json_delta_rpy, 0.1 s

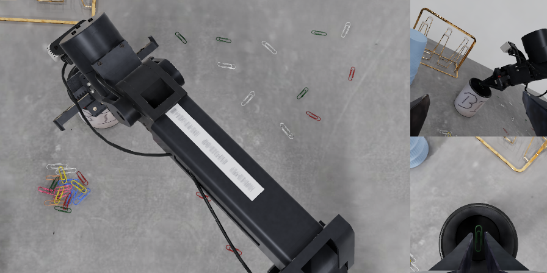R 444 109 117, 39 36 -85, 68 -73 0, 11. L 220 254 220, 96 -25 -10, -15 -81 56, 88. Camera 154 -3 868, 27 -6 -96, 0 -100 6

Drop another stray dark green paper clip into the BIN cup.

{"right": {"position": {"x": 6.3, "y": -7.6, "z": 7.3}, "rotation": {"roll": 0.4, "pitch": -0.6, "yaw": -0.1}, "grip": 0.33}}
